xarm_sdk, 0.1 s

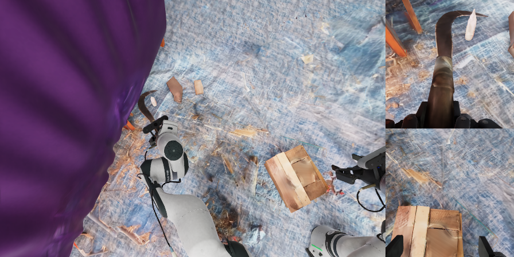R 351 -323 401, 50 -2 -86, 0 -100 2, 89. L 824 258 161, 50 6 -86, 14 -99 1, 35. Camera 495 240 1258, 24 -12 -96, -43 -90 0
right.set_servo_cartesian([350.8, -323.1, 401.3, 178.5, -30.2, 0.8])
right.set_gripper_position(850)
left.set_servo_cartesian([824.1, 257.9, 160.9, 179.3, -30.1, 8.5])
left.set_gripper_position(337)

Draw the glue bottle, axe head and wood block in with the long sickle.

left.set_servo_cartesian([804.5, 251.3, 104.4, 180.1, -26.3, 6.6])
left.set_gripper_position(4)
